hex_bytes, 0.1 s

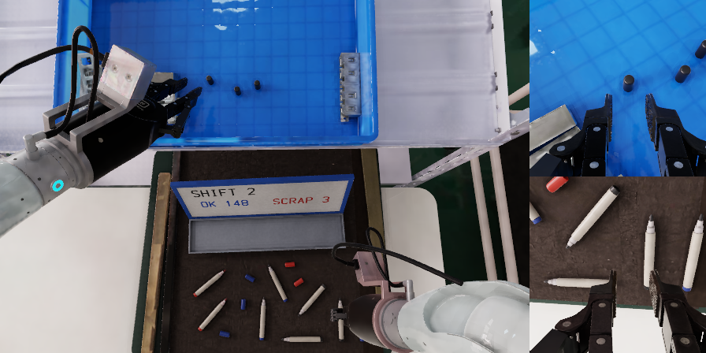R 131 732 -123, -14 98 -11, 99 14 -4, 24. L -148 494 266, 39 60 70, 84 8 -53, 24. Camera 871, -4 97 22, 100 5 0

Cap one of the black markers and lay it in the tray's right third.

7D78158357F37F47FAC0E7F780280B800800800C26
